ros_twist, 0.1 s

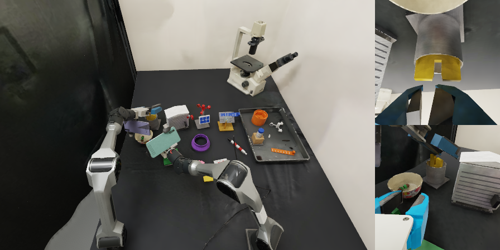R 470 181 61, 74 54 -40, 59 -81 -1, 41. L 629 232 109, 68 -26 -69, 33 94 -3, 63. Camera -112 -6 858, 66 1 -75, 1 -100 -1

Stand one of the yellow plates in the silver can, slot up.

right_twist: {linear: {x: 0.000, y: 0.000, z: 0.000}, angular: {x: 0.00, y: 0.00, z: 0.00}}
right_gripper: {position: 0.041}
left_twist: {linear: {x: -0.002, y: 0.001, z: -0.014}, angular: {x: 0.00, y: 0.00, z: 0.00}}
left_gripper: {position: 0.053}
